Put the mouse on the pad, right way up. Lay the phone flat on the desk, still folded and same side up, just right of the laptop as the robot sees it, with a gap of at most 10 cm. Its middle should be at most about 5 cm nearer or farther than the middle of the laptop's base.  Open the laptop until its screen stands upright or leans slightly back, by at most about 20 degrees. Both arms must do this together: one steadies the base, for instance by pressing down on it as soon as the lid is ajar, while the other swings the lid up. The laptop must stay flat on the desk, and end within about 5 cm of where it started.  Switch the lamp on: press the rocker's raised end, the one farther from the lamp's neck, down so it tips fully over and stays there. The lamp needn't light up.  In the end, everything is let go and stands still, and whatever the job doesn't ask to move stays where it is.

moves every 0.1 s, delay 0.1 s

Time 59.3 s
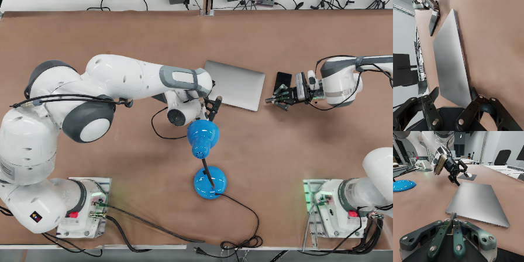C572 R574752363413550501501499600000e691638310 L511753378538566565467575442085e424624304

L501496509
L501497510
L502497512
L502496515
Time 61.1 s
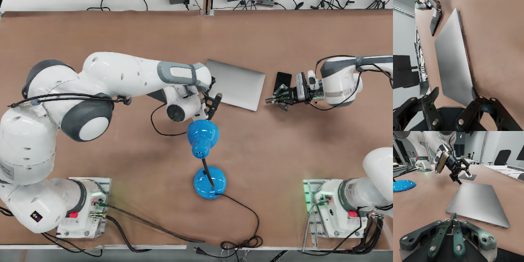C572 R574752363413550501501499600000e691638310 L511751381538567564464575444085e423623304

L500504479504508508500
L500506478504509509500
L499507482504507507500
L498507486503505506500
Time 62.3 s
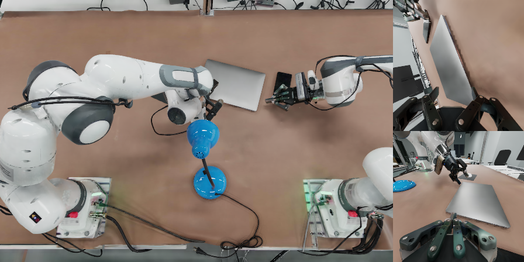C572 R574752363413550501501499600000e691638310 L512751379538566564450573454085e424623302

L501512494
L501513495
L501513495
L502514495
L502515495
L503515495
L503515494
L503515494
L504514495
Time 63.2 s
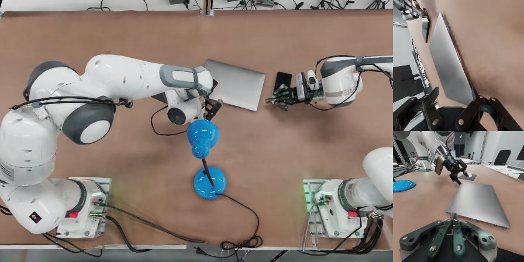C572 R574752363413550501501499600000e691638310 L511752379538566564450573454085e424623303

L504513495
L504513495
L504512495
L504512495
L504512495
L504512495
L504512495
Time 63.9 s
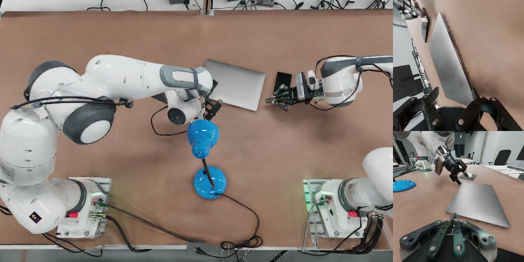C572 R574752363413550501501499600000e691638310 L511752379538567564450573454085e424624303

L505511495
L505508496
L505505497
L503506497
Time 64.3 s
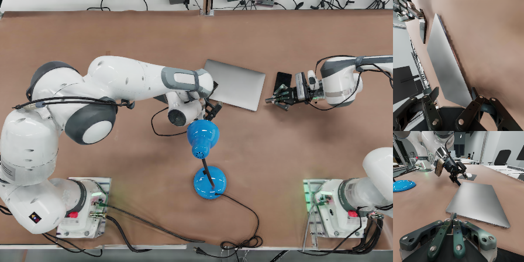C572 R574752363413550501501499600000e691638310 L511754378538566564449573455085e425624303

L502506498
L502506498
L502506498
L502506498
L502506498
L502506500
L503506502
L503505504
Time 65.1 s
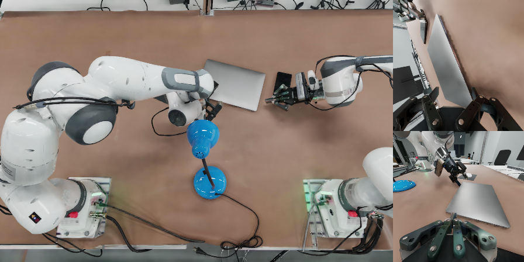C572 R574752363413550501501499600000e691638310 L512754378538566564449573455085e425625303

L503505506
L502504507
L503503509
L503502511
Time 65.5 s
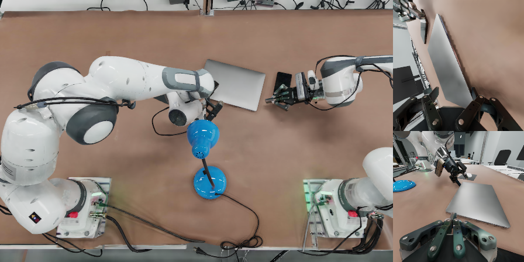C572 R574752363413550501501499600000e691638310 L512754379539566564449574455085e425625303

L504501513
L504501513
L504501513
L504501513
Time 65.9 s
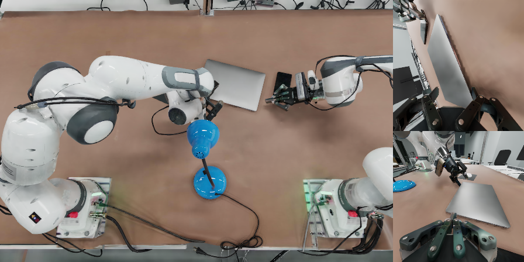C572 R574752363413550501501499600000e691638310 L512754379539567563449573454085e425625303

L504500513
L504500513
L504500513
L504500513
L504500513
L504498514
L504496514
L504494515
L504492515
L504490516
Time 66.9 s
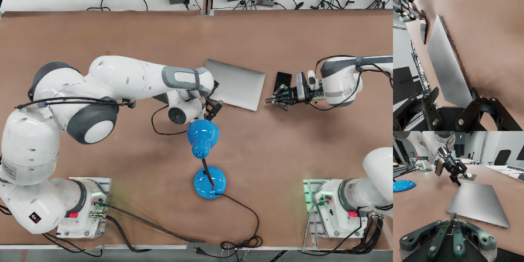C572 R574752363413550501501499600000e691638310 L512754379539567563449573454085e425625303

L504488516
L505486517
L505484517
L505483517
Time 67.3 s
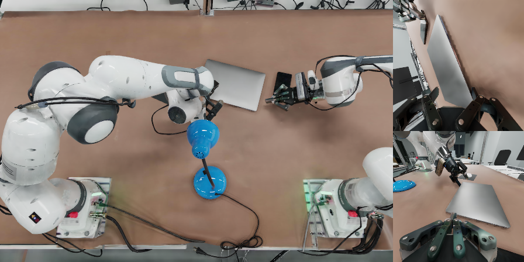C572 R574752363413550501501499600000e691638310 L512754379539568562449572454085e425625303

L505482517
L505483517
L505483516
L504484515
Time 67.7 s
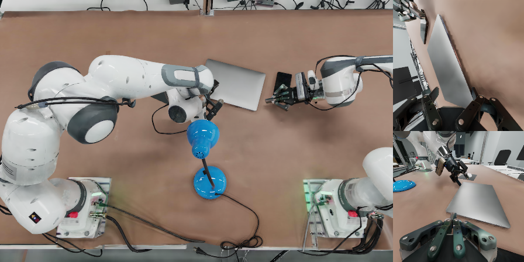C572 R574752363413550501501499600000e691638310 L512754379539568562449572453085e425625303

L504484515
L504484515
L504484515
L504484515
L504484515
L504483515
L505481515
L505480516
L505479516
L505480515
L505480514
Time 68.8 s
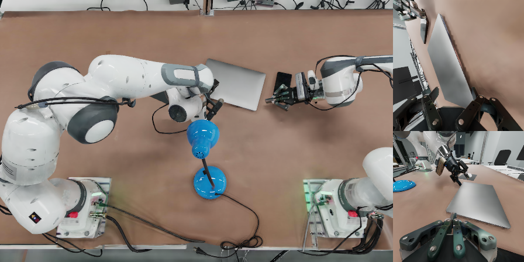C572 R574752363413550501501499600000e691638310 L513753380539568562449572453085e425625303

L505481514
L505481513
L505481513
L504481513
L505481513
L505481513
L505480514
L505478514
L505477514
L505476514
L505477514
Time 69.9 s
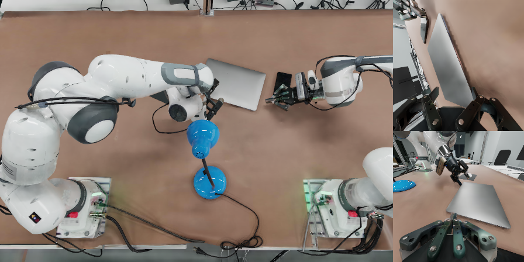C572 R574752363413550501501499600000e691638310 L513753380538568562449572453085e425625304

L505477513
L505477513
L505478513
L505478513
L505478513
L505478513
L505478513
L505476513
L505475513
L505474514
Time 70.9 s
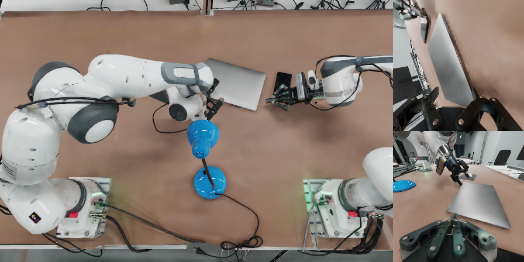C572 R574752363413550501501499600000e691638310 L513753380538568562449572453085e425625304

L505473514
L505474513
L502477510
L499483505
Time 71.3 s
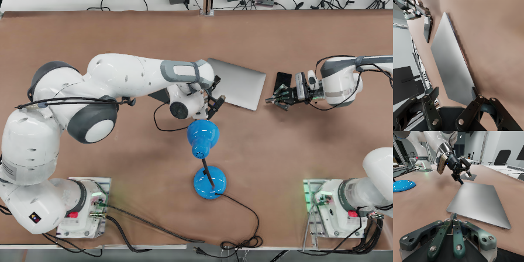C572 R574752363413550501501499600000e691638310 L515750383539566564449573455085e425625304

L496488501
L495489500
L495489500
L495489500
L495489500
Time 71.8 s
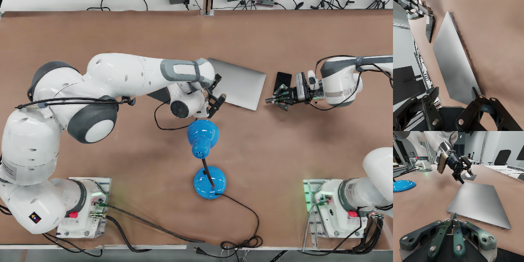C572 R574752363413550501501499600000e691638310 L515749384539566564450574455085e425625304

L495490500
L495492498
L494495497
L494499496
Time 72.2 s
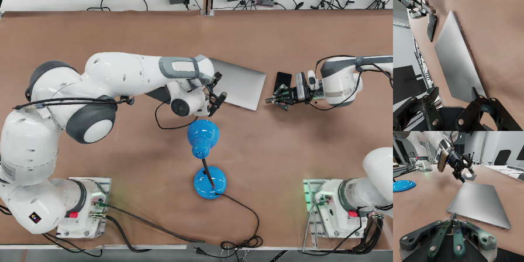C572 R574752363413550501501499600000e691638310 L515746385539566565450574455085e424624303

L494501495
L494501495
L494501495
L494501496
L494501496
L494501496
L494501496
L494501496
L494500496
L495499497
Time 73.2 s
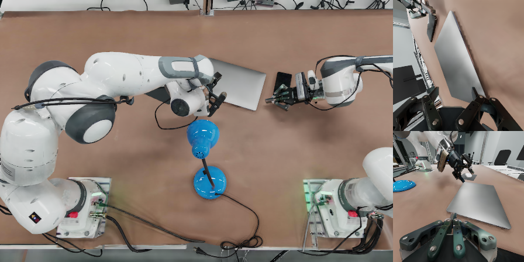C572 R574752363413550501501499600000e691638310 L515746384539566564450573455085e424624303

L497498498
L499498499
hold
hold
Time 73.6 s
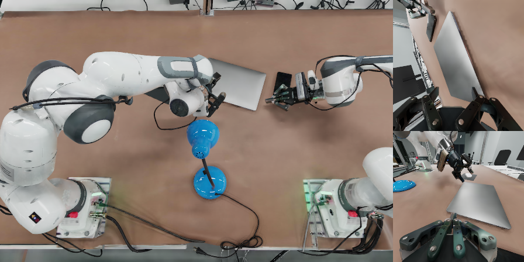C572 R574752363413550501501499600000e691638310 L514746384538567564449573454085e424623303

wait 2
R498495510499501499500 L494500499497494495500
R495491520499502498500 L489501499494488491500
R488489532499503496500 L487501498493485488500
R481490539498504494500 L488501497494484487500
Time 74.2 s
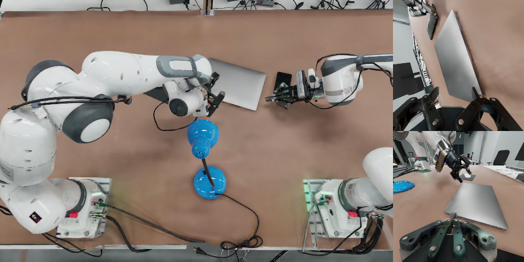C572 R574750366413550502502499600000e690637311 L512746384537567564455573449085e423623303

R475493542498504493500 L490500496495484488500
R479498531498503493500 L495500496497488491500
R478501532499504493500 L496500496497488491500
R479504535499505492500 L495500497497487490500
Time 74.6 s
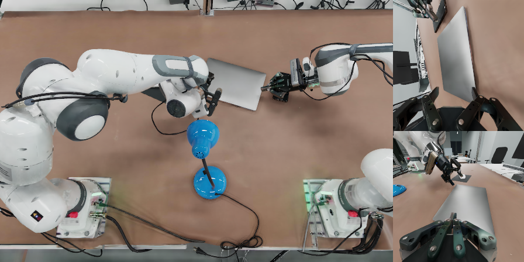C572 R568746377415553504505500600000e683634315 L509747383535568564469573439085e421621304

R478506540498507492500 L494501497496486489500
R484508533498506493500 L495500498497489491500
R482509534498506493500 L495501499497488491500
R481510536498507493500 L494501499497487490500
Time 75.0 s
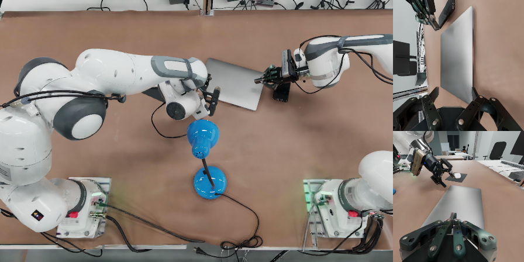C572 R561745386418557506508501600000e674633320 L507748382534568565482572434085e420621304

R478510541498508492500 L494502499497485489500
R483510533499507493500 L496501499498488491500
R481511533499507493500 L496501499498489491500
R480512535499507493500 L496502500498488490500
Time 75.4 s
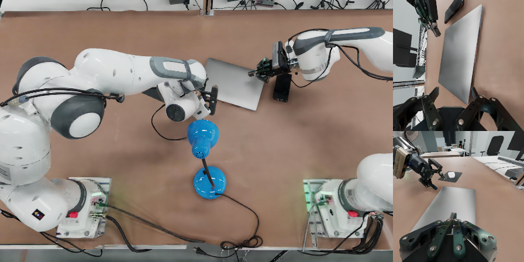C572 R554744395421561509512502599000e664632324 L505749381532568566495571430085e419621304

R478514539499508492500 L495503500497486488500
R484514532499507493500 L497502501498489491500
R481515533500507493500 L499502501499492492500
R480516534500507493500 L500502502499493493500
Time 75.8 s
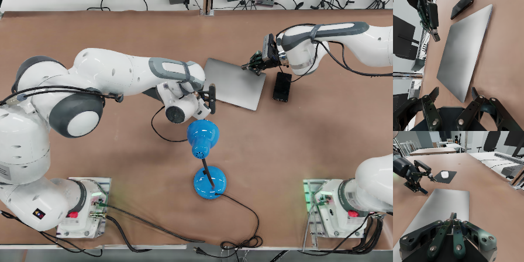C572 R547744404425565512517502598000e653632328 L504751381530568567508568427085e418620305

R478518539499507493500 L501503502499493492500
R484519531499506494500 L502502503500495494500
R481521531500506494500 L503503503500496495500
R478523531499505494500 L504503504501498496500
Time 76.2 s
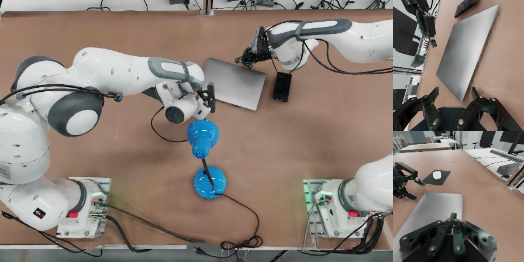C572 R540744413429568515522501597000e642633329 L503751381530568567514566426085e418620305

R476525534499506494500 L505504504501498497500
R481526528499505495500 L505504504501499497500
R480529525499504496500 L505505504501499497500
R483533522499503496500 L506506505501499497500
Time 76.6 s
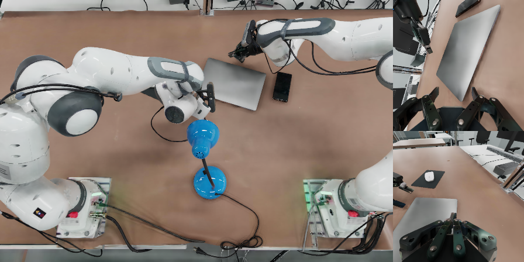C572 R532743421433571519527500596000e631634330 L502751381529568567515566426085e418620306

R486537522499503497500 L506507505501499497500
R491536518499503497500 L507507504501499497500
R492538515499502498500 L507508505501499497500
R494539512499502498500 L507508505501499497500
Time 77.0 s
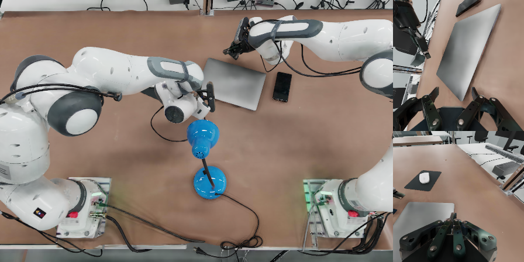C572 R527745425434573520529499596000e624638331 L502751381529568567515566426085e417620306

R496539510499502498500 L508508505502499497500
R499537508 L508508506502499497500
R501537507 L509508506502500497500
R503536506 L509509506501500497500
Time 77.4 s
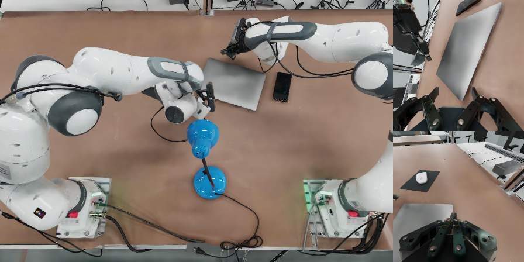C572 R525747427435573521530500595000e622641331 L502752381529568567516566426085e418621306

R504536505 L509509506501500497500
R504536504 L509509507501500497500
R504535504 L510509507501500497500
R504534504 L510509507502500497500
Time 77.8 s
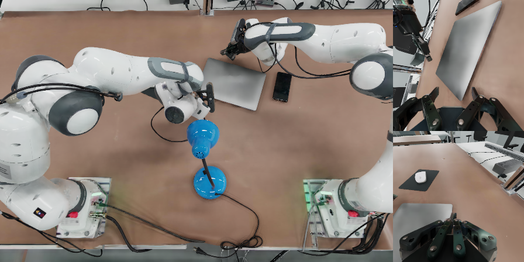C572 R525749427434573521530500595000e621642332 L502753381529569567516566426085e418621306

R504533504 L511509507502500497500
R504531503 L511509508502500497500
R504531503 L512509507502500496500
R504530503 L512509507502500496500
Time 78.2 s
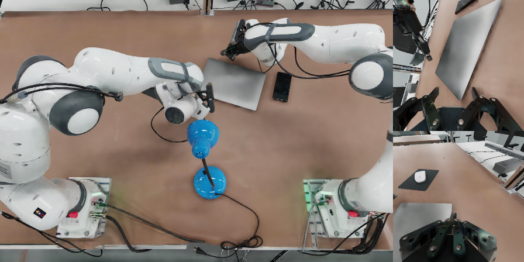C572 R525750427434573521530500595000e621643332 L501753381528569567516566426085e418621306

R504530503 L513508507502500496500
R504530503 L513507508501501496500
R504530503 L513506508501501496500
R503528503 L513506508502501496500
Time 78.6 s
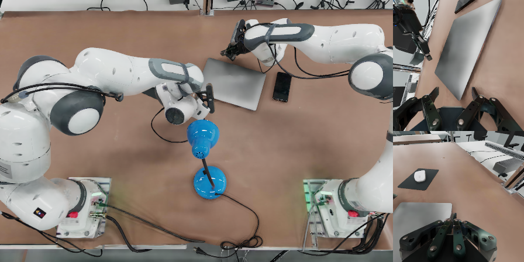C572 R525751427435573520530500595000e621644332 L501754381528569567516566426085e418622306

R502522502 L513506508502501496500
R500514502 L513506507501501496500
R500506502 L513506508501501496500
R500501502 L513506508501501496500
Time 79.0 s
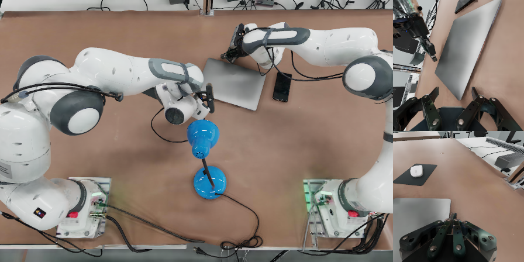C572 R526757428436574520530500595000e620648333 L501754381528568567516566426085e418622307

L513506508501501496500
L513506507501501496500
R502503499 L513506507501501497500
R502503498 L511507506501501497500
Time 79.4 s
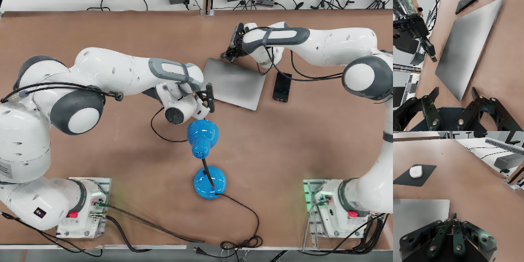C572 R525756428436574521530500595000e620648334 L502754382529568567516566426085e418622307

R502503498 L510506506
R502503498 L509505505
R502503498 L509504505
R502503498 L508504505
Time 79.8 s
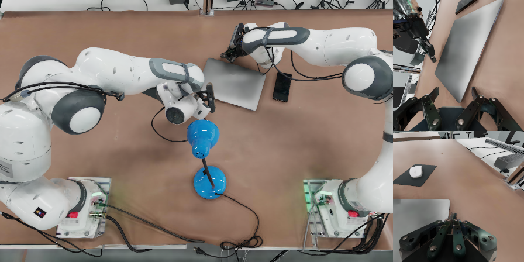C572 R525757428436574521530500595000e620648334 L502754382529568567517566426085e418623307

R501503498 L508504505
R501502498 L508504505
R501501498 L508504505
R501500498 L509504504
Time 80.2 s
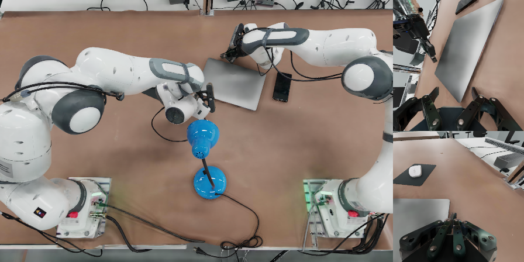C572 R525757428436574521531500595000e620648334 L502754382529568567517566426085e418623307

R501500498 L508504504
R501500498 L505505503
R501500498 L503505502
R501500498 L502505501
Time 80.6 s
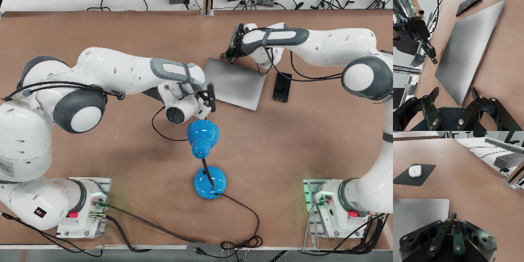C572 R525757428436574521531500595000e620648334 L504754383531567567517566427085e418624308

R501500498 L502505501
R501500498 L502505501
R501501498 L500505501499497497500
R501503498 L498506500498494495500
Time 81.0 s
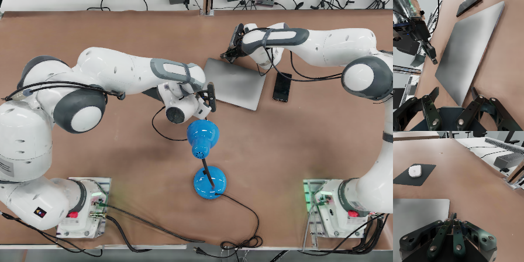C572 R525757428436574521531500595000e620648334 L504754383531567568518566427085e418624308

R501503498 L497507500497492493500
R501504499 L496507499496491492500
R501504499 L497507500497494494500
R500504499 L497507500498497497500
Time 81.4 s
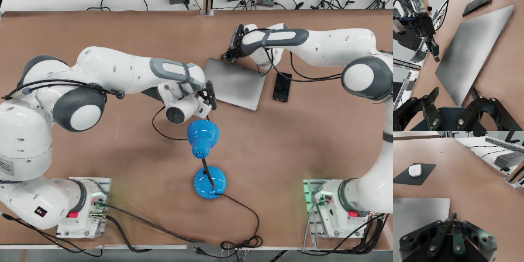C572 R526758428436574521531500595000e620648334 L504755384531567568528562427085e418624309

R500504498 L498506501
R499504498 L499506501
R499503497 L499506502
R498502496 L500506503
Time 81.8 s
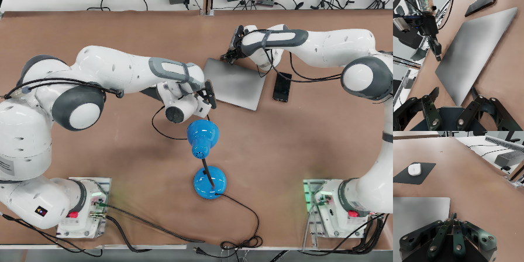C572 R526759427436574521531500595000e620649334 L504755384531567568530561426085e417624310

R498501496 L500506504
R498500495 L500506504
R497499495 L500506504
R497498494 L501506505
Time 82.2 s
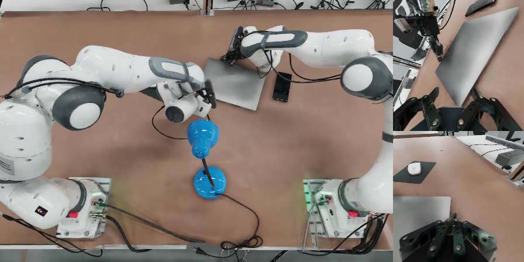C572 R526760427437575521531500595000e620649334 L504755384531567568531561427085e417624310

R497498493 L501506506
R496498491 L501506507
R496498491 L501506507
R496498491 L501506507
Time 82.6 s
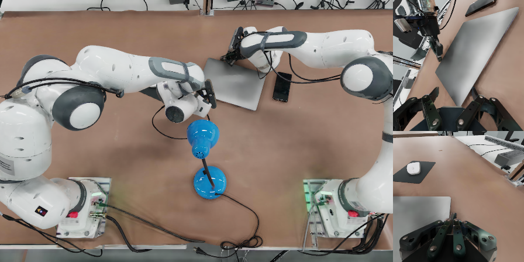C572 R526760427437575522532499595000e620649334 L504755384531567568531560426085e417624310

R496498491 L501506507
R496498491 L501506507
R496498491 L501506507
R496498491498498501500 L501506507
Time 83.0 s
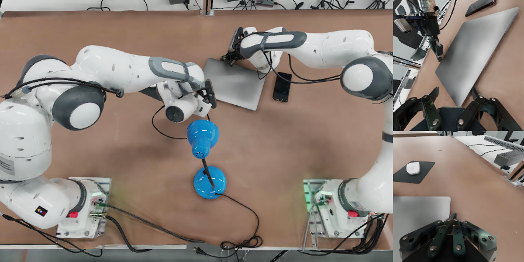C572 R526760427437575523533498595000e620649334 L504755384531567568531560426085e417624310

R496498491498498501500 L501506507
R496498491498497501500 L501506507
R496498491498497501500 L501506507
R496498491498497501500 L501506507
R496498491498497501500 L501506507
R496498491498497501500 L501506507
R496498490498497501500 L502506509
R496499489498498501500 L502506510
R495499488498498501500 L503505512
R495500488498498501500 L504504514
R495500487498498501500 L504504516
R495500486498498501500 L505503518
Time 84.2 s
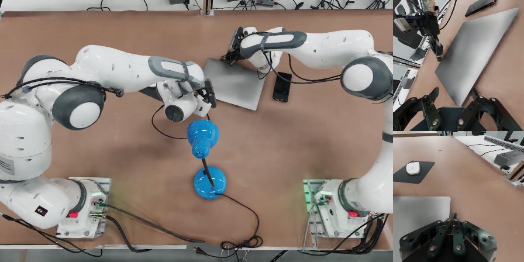C572 R526760427437575523533498595000e620649334 L504755384531567567531560426085e417625310

R495500486498498501500 L505502520
R494500485498498501500 L506501522
R494500485498497501500 L506499522
R494500485498497501500 L506498523503498501500
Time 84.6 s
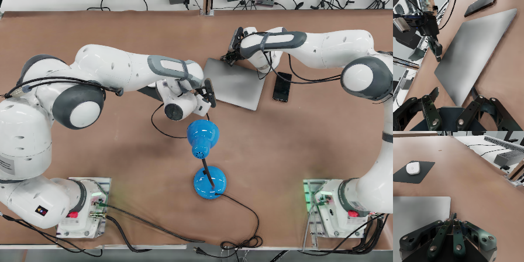C572 R526760427437575523533498595000e620649334 L504755384532568566529559425085e416625311

R494500485498497501500 L506496523503498501500
R494500485498497501500 L506494524503498501500
R494500485498497501500 L506492524503497501500
R494500485498497501500 L506490524503497500500
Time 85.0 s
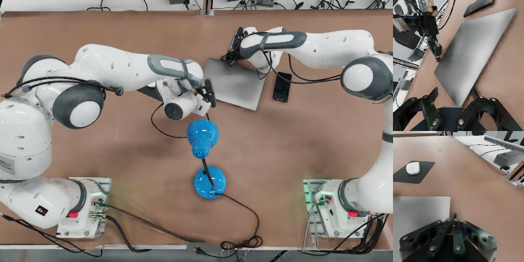C572 R526760427437575523533498594000e620649334 L504755384532568565529559424085e416625311

R494500485498497501500 L506488524503497500500
R494500485498497501500 L506486525503497500500
R494500485498497501500 L506484525503497500500
R494500485498497501500 L506482525503498500500
